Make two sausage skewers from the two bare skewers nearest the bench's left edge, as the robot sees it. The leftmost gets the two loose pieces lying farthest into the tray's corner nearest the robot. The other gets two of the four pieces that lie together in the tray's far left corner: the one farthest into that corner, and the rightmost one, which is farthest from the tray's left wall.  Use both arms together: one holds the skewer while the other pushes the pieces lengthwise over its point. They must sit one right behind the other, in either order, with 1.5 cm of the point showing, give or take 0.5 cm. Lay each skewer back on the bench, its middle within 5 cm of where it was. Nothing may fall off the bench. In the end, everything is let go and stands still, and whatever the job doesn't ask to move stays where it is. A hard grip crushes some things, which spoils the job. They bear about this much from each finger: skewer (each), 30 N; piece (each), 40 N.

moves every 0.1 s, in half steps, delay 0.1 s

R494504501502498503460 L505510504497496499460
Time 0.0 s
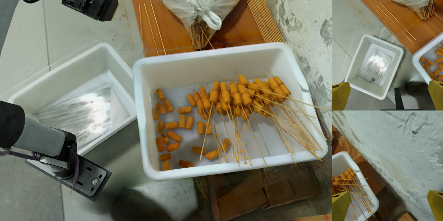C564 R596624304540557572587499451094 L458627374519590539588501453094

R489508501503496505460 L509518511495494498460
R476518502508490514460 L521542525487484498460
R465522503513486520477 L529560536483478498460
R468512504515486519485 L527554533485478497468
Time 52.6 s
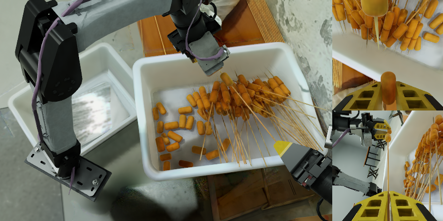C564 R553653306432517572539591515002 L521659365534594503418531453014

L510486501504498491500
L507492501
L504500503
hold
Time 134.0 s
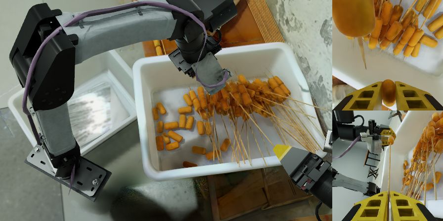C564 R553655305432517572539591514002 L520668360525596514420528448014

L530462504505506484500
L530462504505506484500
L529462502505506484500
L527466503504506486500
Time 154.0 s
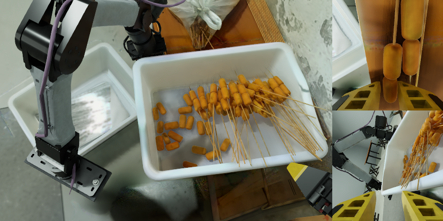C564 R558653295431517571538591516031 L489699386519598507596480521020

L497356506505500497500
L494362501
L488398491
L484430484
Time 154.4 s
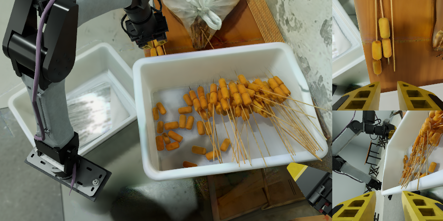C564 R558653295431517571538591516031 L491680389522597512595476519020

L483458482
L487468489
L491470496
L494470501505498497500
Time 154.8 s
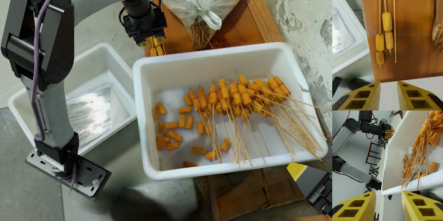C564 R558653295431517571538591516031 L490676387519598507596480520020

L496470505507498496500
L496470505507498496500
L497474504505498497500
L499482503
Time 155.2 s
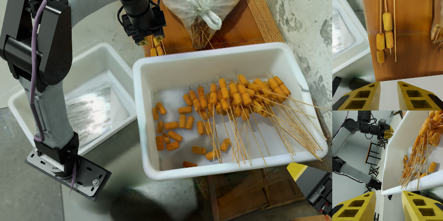C564 R558653295431517571538591516031 L489673387520598509596478520020

L502492503
hold
hold
hold
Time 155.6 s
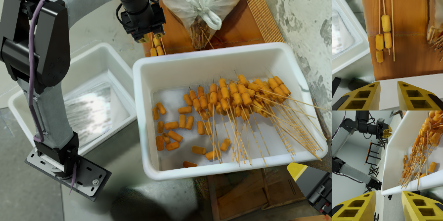C564 R558653295431517571538591516031 L489672387520597510596478520020

hold
hold
hold
hold
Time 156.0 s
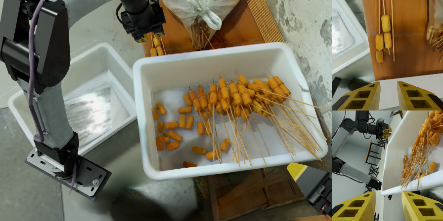C564 R558653295431517571538591516031 L489672387521597510595478520020

hold
hold
hold
hold
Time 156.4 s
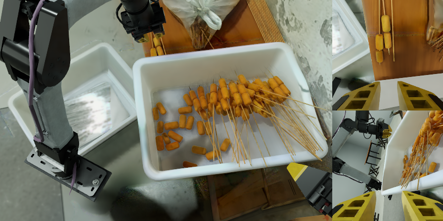C564 R558653295431517571538591516031 L489672387521597510595478520020

hold
hold
hold
hold
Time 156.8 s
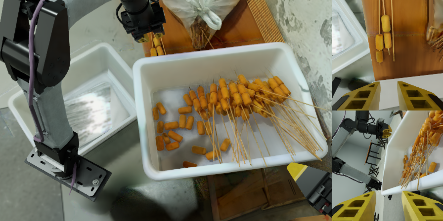C564 R558653295431517571538591516031 L489672387521597510595478520020

done
